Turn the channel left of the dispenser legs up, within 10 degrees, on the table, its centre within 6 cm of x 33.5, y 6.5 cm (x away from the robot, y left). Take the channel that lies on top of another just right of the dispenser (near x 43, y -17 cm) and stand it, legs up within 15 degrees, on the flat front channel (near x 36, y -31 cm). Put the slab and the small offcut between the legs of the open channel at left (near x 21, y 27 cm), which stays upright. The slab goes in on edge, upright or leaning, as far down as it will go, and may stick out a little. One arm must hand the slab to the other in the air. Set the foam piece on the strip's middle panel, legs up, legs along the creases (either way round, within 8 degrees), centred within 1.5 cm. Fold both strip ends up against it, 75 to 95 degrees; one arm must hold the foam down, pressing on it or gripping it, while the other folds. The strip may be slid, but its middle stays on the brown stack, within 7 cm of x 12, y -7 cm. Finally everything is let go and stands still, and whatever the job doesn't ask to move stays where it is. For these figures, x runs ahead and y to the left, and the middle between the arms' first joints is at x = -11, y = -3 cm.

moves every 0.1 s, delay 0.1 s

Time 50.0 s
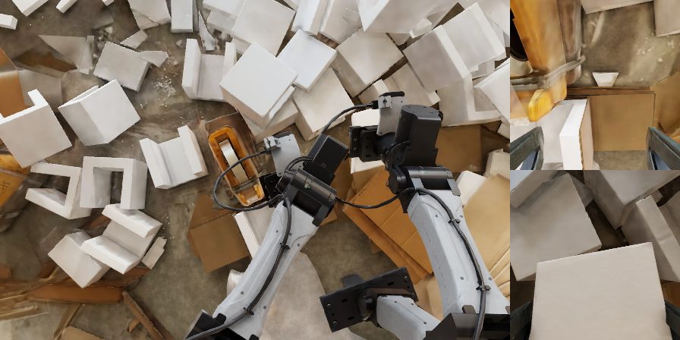C585 R564694289490584553599504512083 L518697260489598517593504536071

R508484504503499502490 L512546510487498497500
R506484505504500502490 L508555504482498495500
R501484505504499502490 L502558499478498494500
R498485505504498502490 L499548496480498494500
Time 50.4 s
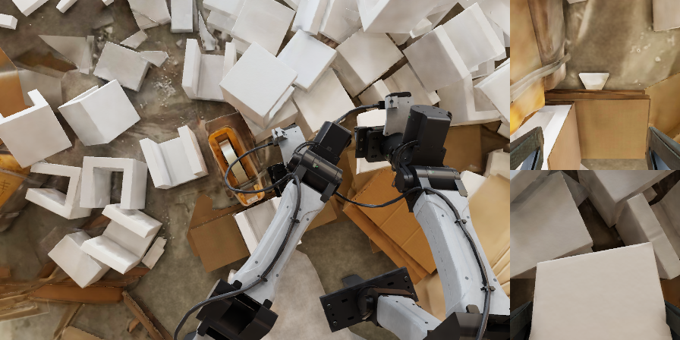C585 R566694289490584553599504511083 L522709265493600506593504537071

R498485505504498502490 L498546495482499494500
R498485505504499502490 L498543492485500496500
R498485505504499502490 L500542493487500496500
R499486504504499502490 L499539493489500497500
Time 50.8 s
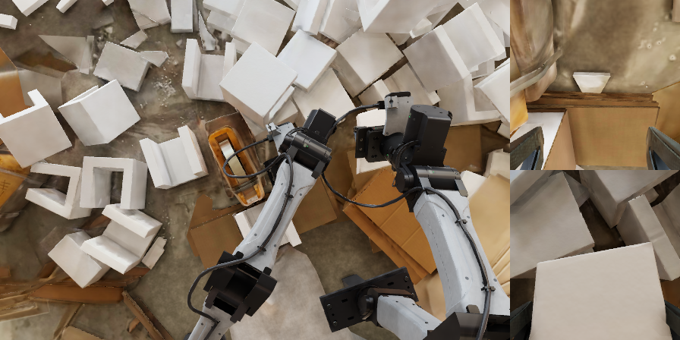C585 R566693289489584554599505512083 L522720266498600494593504538071

R499489503503500501490 L498535493491500498500
R499494501 L497530493493500499500
L497527495495500499500
L497526496496499499500
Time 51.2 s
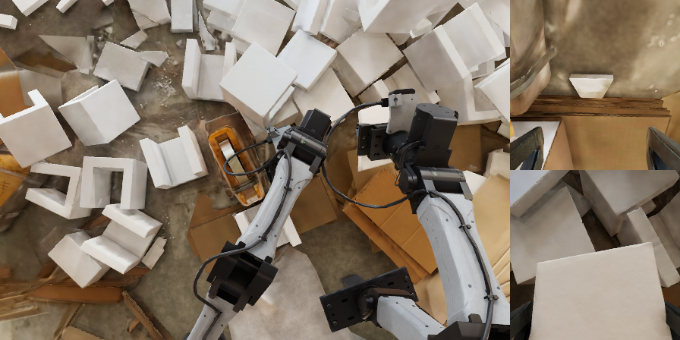C585 R566690290488582556599505513083 L522725265498599490593505537071

L497528496496499500500
L497529495496499500500
L497529495496499500500
L496530495496499500500
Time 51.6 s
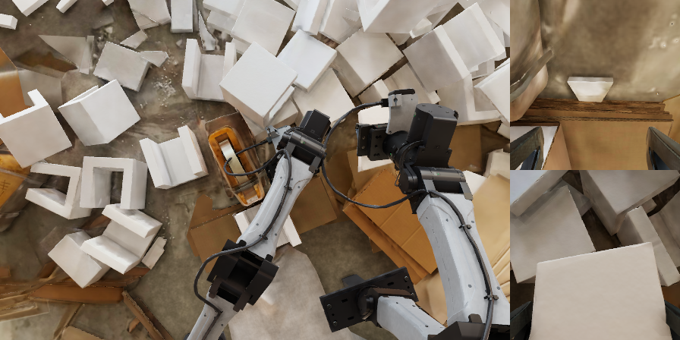C585 R566690290488582556599505513083 L522727265498599490593505537071

L496527495496499500500
L496525495496499500500
L496523495496499500500
L496522495496499500500
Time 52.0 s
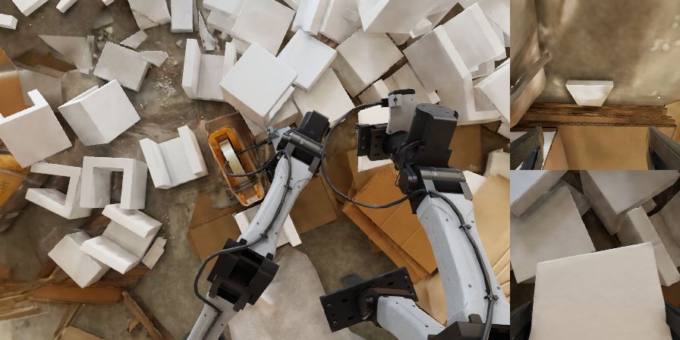C585 R566690290488582556599505513083 L522729265499600490593505537071

L496521494496499500500
L496521494496499500500
L496519494496499500500
L498512497
